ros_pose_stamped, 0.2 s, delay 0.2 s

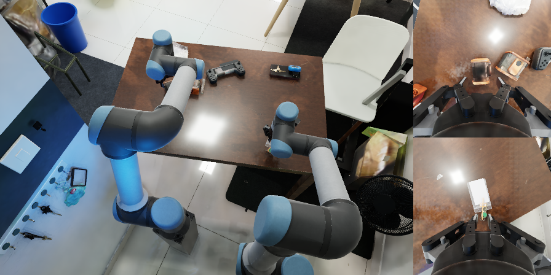R 488 -29 82, 8 -2 -100, -29 -96 0, 26. L 566 533 126, 1 0 -100, 69 -72 0, 73. Camera -133 31 1195, 41 18 -89, 40 -91 0
right_pose: {position: {x: 0.4878, y: -0.0295, z: 0.0823}, orientation: {x: 0.988, y: -0.146, z: 0.043, w: 0.006}}
right_gripper: {position: 0.0260}
left_pose: {position: {x: 0.5663, y: 0.5327, z: 0.1256}, orientation: {x: -0.927, y: -0.374, z: -0.004, w: 0.000}}
left_gripper: {position: 0.0731}

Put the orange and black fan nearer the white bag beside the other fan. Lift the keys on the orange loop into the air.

right_pose: {position: {x: 0.4794, y: -0.0293, z: 0.0744}, orientation: {x: 0.988, y: -0.149, z: 0.043, w: 0.005}}
right_gripper: {position: 0.0258}
left_pose: {position: {x: 0.5667, y: 0.5326, z: 0.1223}, orientation: {x: -0.927, y: -0.374, z: -0.002, w: 0.001}}
left_gripper: {position: 0.0733}
